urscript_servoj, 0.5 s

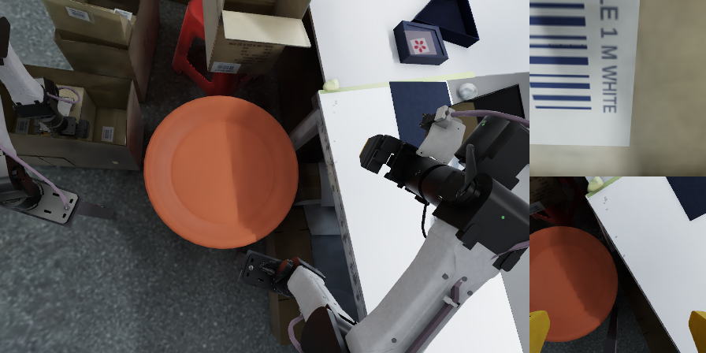R joints -13 76 99 -85 -5 -10, 268 -356 327, 49 -2 -87, -3 -100 0, 94. L joints 31 174 64 22 -2 14, 223 458 -332, 1 6 -100, 29 -95 -6, 94. Camera 36 -60 810, 24 -15 -96, 31 -93 22
servoj([-0.2301, 1.3195, 1.7226, -1.4765, -0.0910, -0.1770]) # right
rq_move(0) # right
servoj([0.5481, 3.0320, 1.1253, 0.3778, -0.0426, 0.2502]) # left
rq_move(0) # left

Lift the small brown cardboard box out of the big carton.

servoj([0.5482, 3.0767, 1.1643, 0.3824, -0.0412, 0.2533]) # left
